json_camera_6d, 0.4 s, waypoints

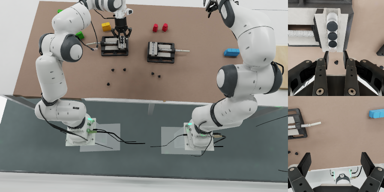R 400 -428 1008, 0 38 92, 99 14 -6, 88. L -145 -375 1260, 2 74 67, 100 -4 1, 34. Camera 1177, 1 -31 -95
{"right": {"position": [0.400, -0.428, 1.008], "rotation": [0.156, -0.913, 0.378, 0.988, 0.144, -0.060], "gripper": 0.088}, "left": {"position": [-0.145, -0.375, 1.260], "rotation": [-0.038, -0.673, 0.739, 0.999, -0.042, 0.013], "gripper": 0.034}}

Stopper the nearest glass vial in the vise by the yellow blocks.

{"right": {"position": [0.400, -0.428, 1.008], "rotation": [0.156, -0.913, 0.377, 0.988, 0.143, -0.060], "gripper": 0.088}, "left": {"position": [-0.028, -0.281, 1.229], "rotation": [-0.100, -0.588, 0.803, 0.992, -0.122, 0.034], "gripper": 0.034}}
